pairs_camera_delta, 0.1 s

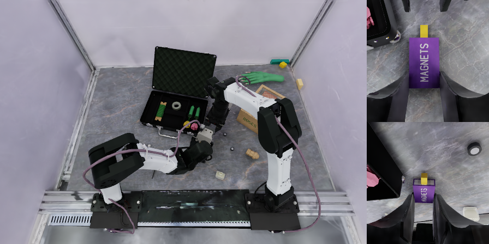R 128 32 897, -3 53 85, 88 42 -23, 28. L 84 117 897, 41 -33 85, 87 42 -26, 38. Camera 859, -3 -49 -87

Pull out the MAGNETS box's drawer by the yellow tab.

R: position x=-3 y=+14 z=+8 rotation rx=-1.0 ry=+2.3 rz=-0.1 grip=-1 | L: position x=+0 y=+0 z=+0 rotation rx=+0.0 ry=+0.0 rz=+0.0 grip=-38
